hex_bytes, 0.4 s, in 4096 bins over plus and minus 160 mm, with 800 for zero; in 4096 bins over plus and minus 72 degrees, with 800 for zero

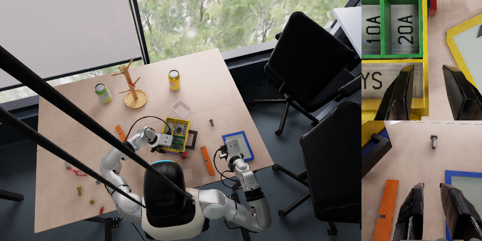R 177 941 352, -27 54 80, 95 1 32, 18. L -91 983 356, 48 87 -12, -22 -2 -98, 30. Camera 1041, -2 89 46, 100 2 0

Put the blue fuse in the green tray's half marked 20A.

800800800800800800C6C8538086BD8037FF7FBA0D
